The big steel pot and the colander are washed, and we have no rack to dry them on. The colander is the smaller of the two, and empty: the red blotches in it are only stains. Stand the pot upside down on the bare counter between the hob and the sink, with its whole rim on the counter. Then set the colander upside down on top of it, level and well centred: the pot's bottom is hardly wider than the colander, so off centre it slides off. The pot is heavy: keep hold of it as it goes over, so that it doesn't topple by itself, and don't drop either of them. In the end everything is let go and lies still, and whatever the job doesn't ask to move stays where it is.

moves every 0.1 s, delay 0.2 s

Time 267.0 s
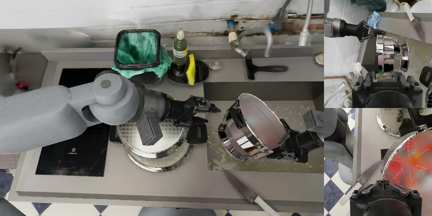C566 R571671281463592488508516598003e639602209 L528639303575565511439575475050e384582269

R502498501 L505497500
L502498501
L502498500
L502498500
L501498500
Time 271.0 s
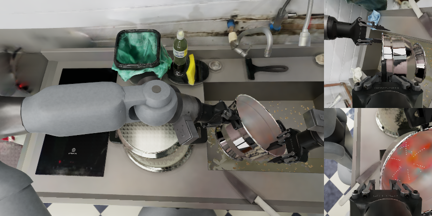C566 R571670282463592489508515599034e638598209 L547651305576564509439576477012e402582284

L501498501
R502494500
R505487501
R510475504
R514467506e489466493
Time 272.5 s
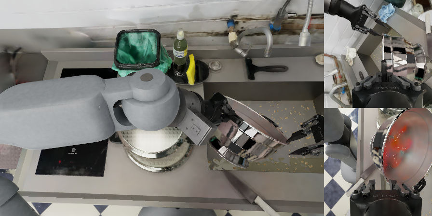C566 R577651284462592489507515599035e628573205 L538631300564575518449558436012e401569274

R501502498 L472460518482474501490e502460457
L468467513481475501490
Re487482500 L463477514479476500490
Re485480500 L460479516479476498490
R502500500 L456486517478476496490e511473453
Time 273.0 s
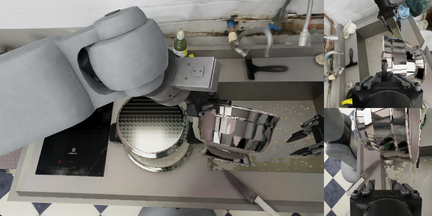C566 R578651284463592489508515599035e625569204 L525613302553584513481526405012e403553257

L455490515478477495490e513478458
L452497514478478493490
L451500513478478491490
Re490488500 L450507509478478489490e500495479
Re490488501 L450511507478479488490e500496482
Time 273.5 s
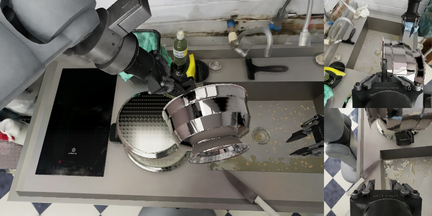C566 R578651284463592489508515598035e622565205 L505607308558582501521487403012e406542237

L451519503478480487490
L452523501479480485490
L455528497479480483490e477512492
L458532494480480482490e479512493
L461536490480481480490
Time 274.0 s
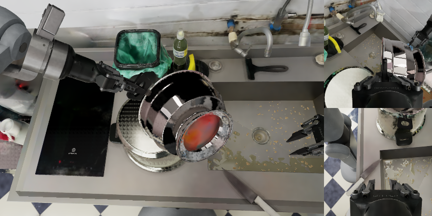C566 R578651284463592489508515599035e620562205 L481614313576565499545447428012e399545230

L464538488481481479490
Re495494501 L469542485482482478490e476519500
Re494494501 L473543483484482478490e482517505
L477547481484482477490
L481547480484482476490
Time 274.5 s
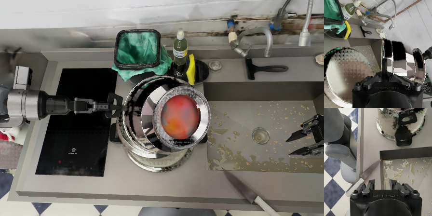C566 R578651284463592489508515599035e619561205 L461633310592537512539415464012e385555228

L488543480486484478490
L492539482489485480490
L496530485492488483490
L498525487493490486490
L499515491495494490490
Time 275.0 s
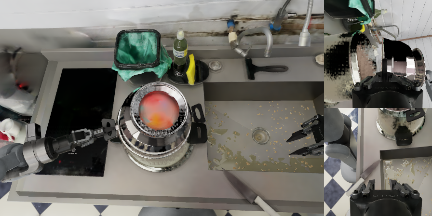C566 R578651284463592489508515599035e618561205 L452656303593509534513401492012e371572230

L499510492496496492490
L500502496498498495490
L500499497499499497490
L501497498e498502496
L501497498e498502496
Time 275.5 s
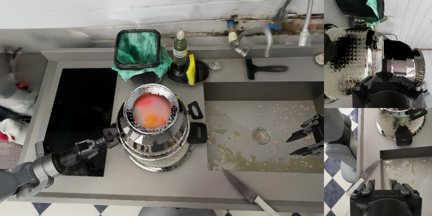C566 R578651284463592489508515599035e618560205 L451663300591501542502400500012e365582231

L501497498
L501497498
L501498498
hold
hold
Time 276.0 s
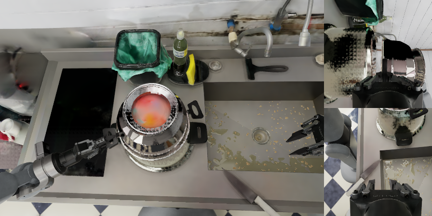C566 R578651284463592489508515599035e618560205 L451663300591500542500400499012e365584230

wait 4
L498503507499500499490
L497507513498500498490
L495512516498500499490
L495513514498500499490
L496513509
L497512505
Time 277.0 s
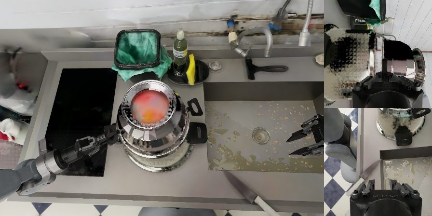C566 R578651284463592489508515599035e618560205 L450665304591498542497400503012e362589230

L498511502
L499510502
L499507501
L499504501
L499504501
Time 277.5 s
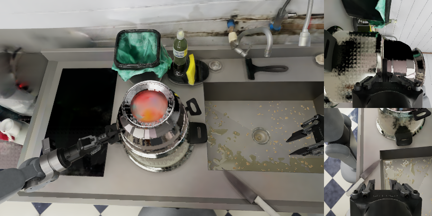C566 R578651284463592489508515599035e618560205 L450669305591497542496400503012e360596229

L499504501
L499504501
L498504500
L499504500
L499504500
L499504500
L499504500
L499504500
L499504500
L499504500
L499504500499499501519
L499504500499499501519
L499504499499500501516
L498508498499501502507
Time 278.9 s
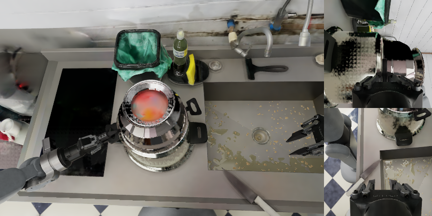C566 R578651284463592489508515599035e618560205 L450669306590496543495400502018e360597229

L498510498499500503500
L498510498498500503500
L498510497498500503500
L490510493498500503500
L482510489
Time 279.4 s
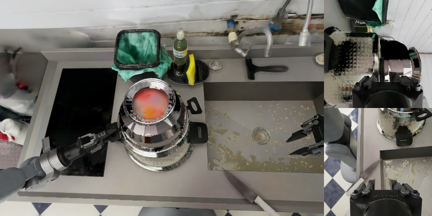C566 R578651284463592489508515599035e618560205 L450668306590495542494400502026e360596229

L468505484
L459500481
L458494482
L462485484
L474483489
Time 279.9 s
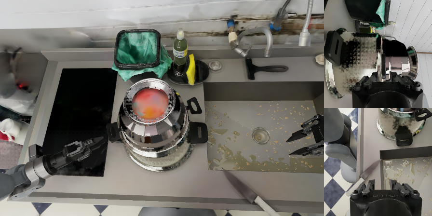C566 R578651284463592489508515599035e618560205 L437669299591498542496400503029e362589231

L484487493e503489487
L493493496e499498486
L497497499
hold
hold
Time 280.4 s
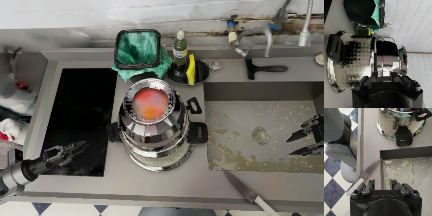C566 R578651284463592489508515599035e618560205 L427663295591499543497400503029e365582229

hold
hold
hold
hold
hold
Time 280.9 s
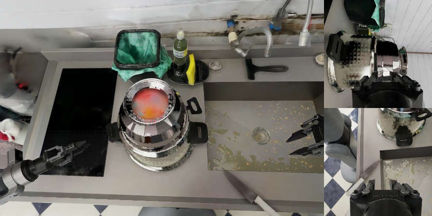C566 R578651284463592489508515599035e618560205 L427663295590499543497400504029e365582228

hold
hold
hold
hold
hold
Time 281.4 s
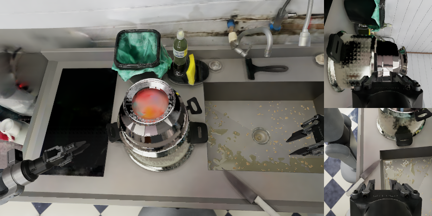C566 R578651284463592489508515599035e618560205 L427663295590499543497400504029e365582228

hold
hold
hold
hold
hold
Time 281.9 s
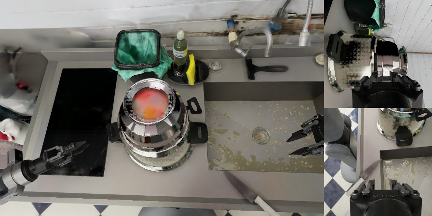C566 R578651284463592489508515599035e618560205 L427663295590499543497400504029e365582228

done
